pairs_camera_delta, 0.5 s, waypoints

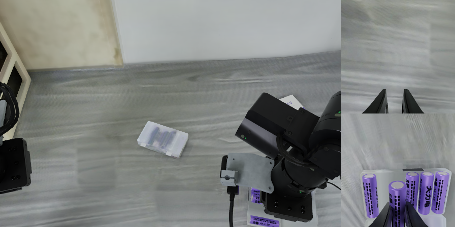R 170 149 525, -7 55 83, 19 -81 55, 14. L -247 94 479, -7 25 97, 97 -19 12, 17. Camera 551, -2 -62 -79

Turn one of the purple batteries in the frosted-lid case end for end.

R: position x=+2 y=+15 z=+12 rotation rx=-3.7 ry=+2.3 rz=-1.0 grip=-5 | L: position x=+0 y=+0 z=+0 grip=+1
